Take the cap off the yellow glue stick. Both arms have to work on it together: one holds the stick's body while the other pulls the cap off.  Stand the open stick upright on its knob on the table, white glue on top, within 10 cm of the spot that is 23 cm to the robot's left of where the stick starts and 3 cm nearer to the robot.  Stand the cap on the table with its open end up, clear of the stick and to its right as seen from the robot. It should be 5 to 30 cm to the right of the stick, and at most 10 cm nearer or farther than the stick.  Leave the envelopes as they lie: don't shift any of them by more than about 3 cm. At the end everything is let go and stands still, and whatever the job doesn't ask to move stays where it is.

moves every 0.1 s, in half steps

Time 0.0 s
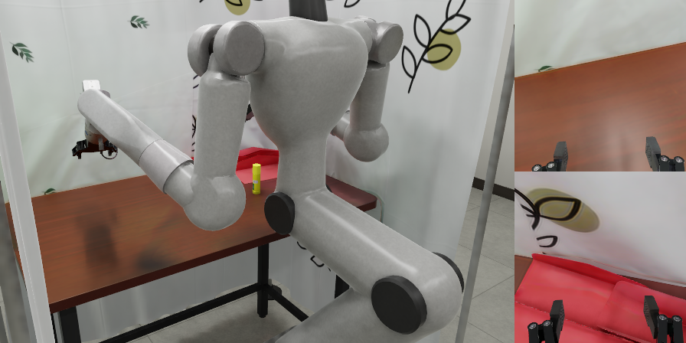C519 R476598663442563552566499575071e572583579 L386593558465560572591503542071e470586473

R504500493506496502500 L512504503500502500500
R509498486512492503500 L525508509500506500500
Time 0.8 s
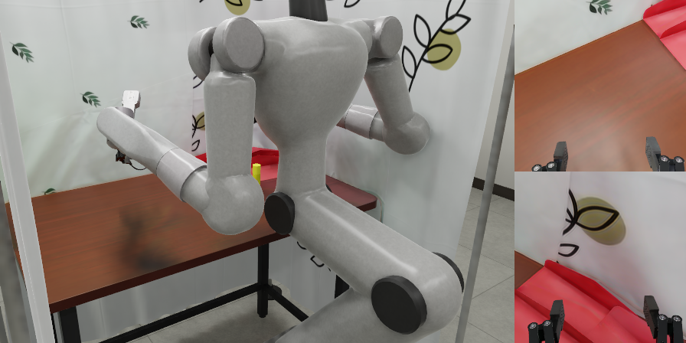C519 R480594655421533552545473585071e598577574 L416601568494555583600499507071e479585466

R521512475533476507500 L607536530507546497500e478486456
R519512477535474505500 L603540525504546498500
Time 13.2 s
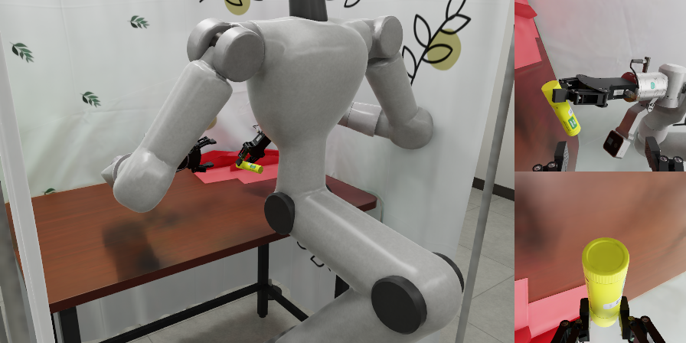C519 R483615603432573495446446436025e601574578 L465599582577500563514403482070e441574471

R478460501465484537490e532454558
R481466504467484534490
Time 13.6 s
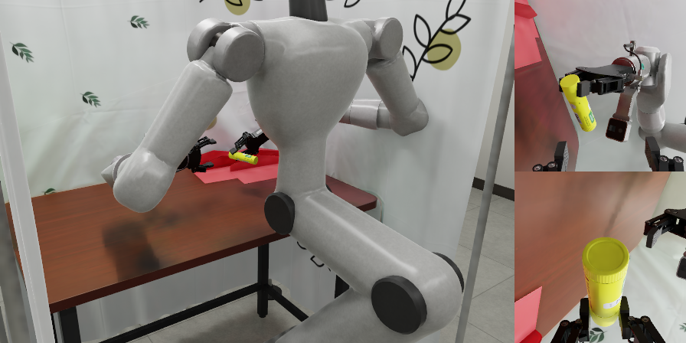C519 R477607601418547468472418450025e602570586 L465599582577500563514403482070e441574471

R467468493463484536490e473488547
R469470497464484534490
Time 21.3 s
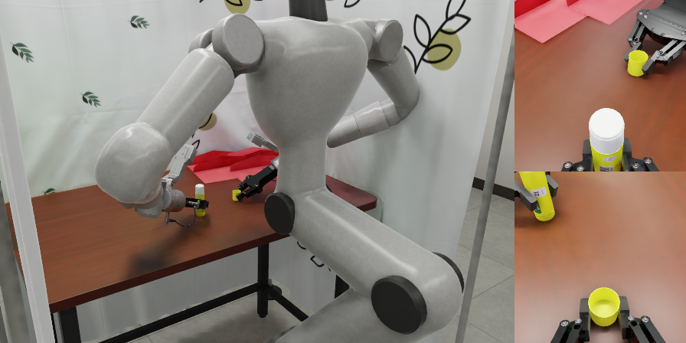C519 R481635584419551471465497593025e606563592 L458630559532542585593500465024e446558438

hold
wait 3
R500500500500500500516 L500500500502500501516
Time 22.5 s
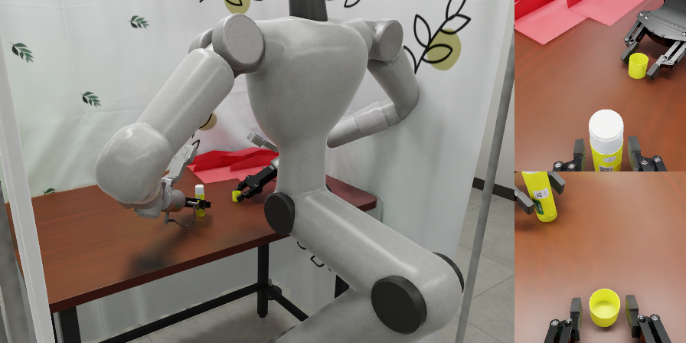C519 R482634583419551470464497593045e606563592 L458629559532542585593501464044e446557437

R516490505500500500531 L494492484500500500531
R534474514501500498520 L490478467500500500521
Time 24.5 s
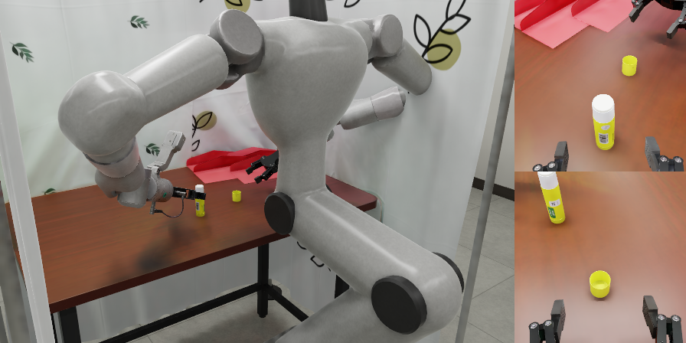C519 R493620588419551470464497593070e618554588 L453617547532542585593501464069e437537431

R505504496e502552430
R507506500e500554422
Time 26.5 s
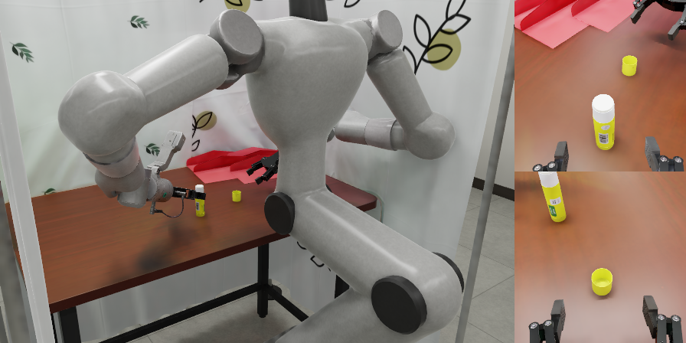C519 R494621588419551470464498593070e606576555 L453617547532542585593501464069e437537431

hold
hold
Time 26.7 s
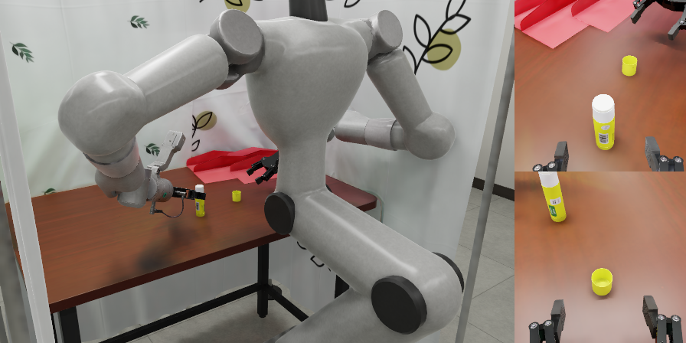C519 R494621588419551470464498593070e606576555 L453617547532542585593501464069e437537431

hold
hold
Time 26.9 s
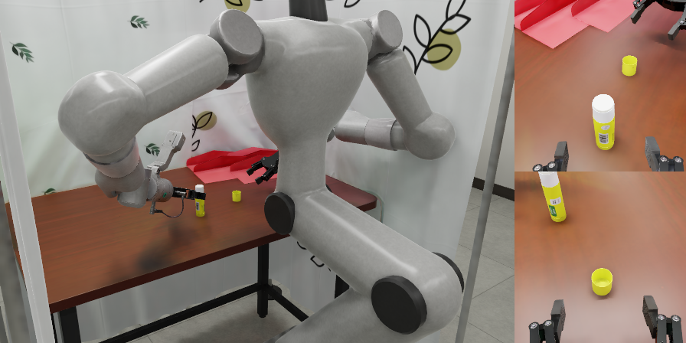C519 R494621588419551470464498593070e606576555 L453617547532542585593501464069e437537431

hold
hold
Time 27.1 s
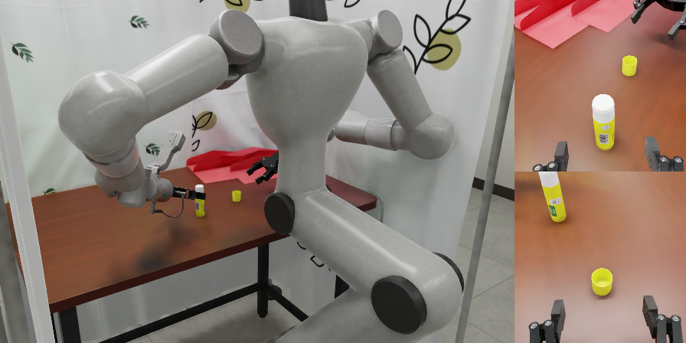C519 R494621588419551470464498593070e606576555 L453617547532542585593501464069e437537431

hold
hold
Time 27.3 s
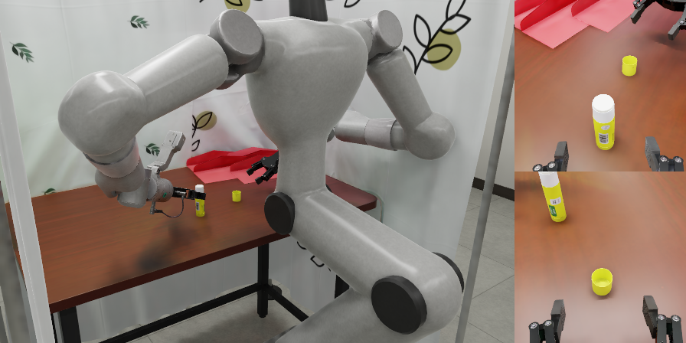C519 R494621588419551470464498593070e606576555 L453617547532542585593501464069e437537431

hold
hold
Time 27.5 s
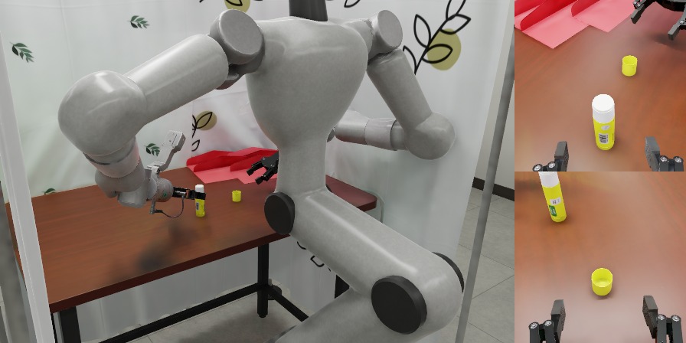C519 R494621588419551470464498593070e606576555 L453617547532542585593501464069e437537431

done
